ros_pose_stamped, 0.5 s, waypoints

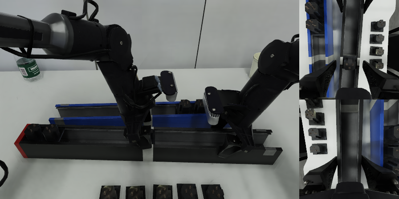R 312 -173 51, 0 29 -96, 100 -3 -1, 67. L 320 1 79, -2 -28 -96, -100 1 2, 75. Camera 8 -5 435, 76 -1 -65, -1 -100 0
right_pose: {position: {x: 0.3118, y: -0.1727, z: 0.0511}, orientation: {x: -0.709, y: -0.690, z: -0.100, w: 0.104}}
right_gripper: {position: 0.0672}
left_pose: {position: {x: 0.3197, y: 0.0012, z: 0.0790}, orientation: {x: 0.697, y: -0.703, z: 0.095, w: 0.107}}
left_gripper: {position: 0.0749}

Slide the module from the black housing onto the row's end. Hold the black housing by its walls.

right_pose: {position: {x: 0.3123, y: -0.1606, z: 0.0802}, orientation: {x: -0.709, y: -0.692, z: -0.098, w: 0.099}}
right_gripper: {position: 0.0815}
left_pose: {position: {x: 0.3196, y: 0.0430, z: 0.0793}, orientation: {x: 0.694, y: -0.707, z: 0.089, w: 0.100}}
left_gripper: {position: 0.0802}
